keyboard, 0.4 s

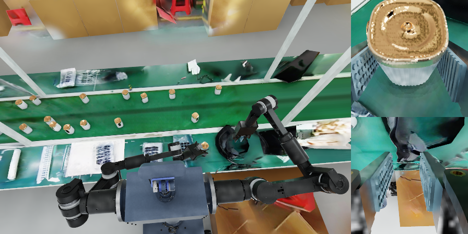R 366 1118 487, 1 100 1, 100 -1 5, 27. L 187 1346 528, 55 70 46, 64 0 -76, 49. Camera 1398, -1 87 50, 100 1 0

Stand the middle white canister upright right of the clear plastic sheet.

R> x1 L> a1 f5 w2 x6
